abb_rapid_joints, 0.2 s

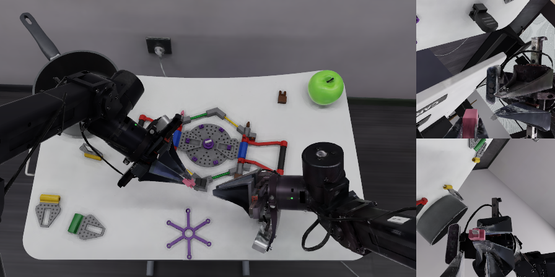R joints 25 86 23 33 -53 -156, 234 -48 164, 13 94 -30, -59 32 74, 18. L joints -25 115 78 -57 60 -38, 260 21 158, -42 -78 -47, 47 -63 62, 9. Camera 19 -13 841, 42 -2 -91, 0 -100 2
T_ROB_R: MoveAbsJ [24.8,86.1,23.2,32.7,-53.4,-155.9], vmax, fine, tool0;
T_ROB_R: g_MoveTo 17.6;
T_ROB_L: MoveAbsJ [-24.8,114.5,78.4,-57.4,59.7,-38.0], vmax, fine, tool0;
T_ROB_L: g_MoveTo 9.1;

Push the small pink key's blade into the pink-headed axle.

T_ROB_R: MoveAbsJ [23.0,82.2,25.1,23.1,-52.2,-155.3], vmax, fine, tool0;
T_ROB_R: g_MoveTo 17.7;
T_ROB_L: MoveAbsJ [-25.9,116.3,82.6,-56.9,51.8,-36.4], vmax, fine, tool0;
T_ROB_L: g_MoveTo 0.0;
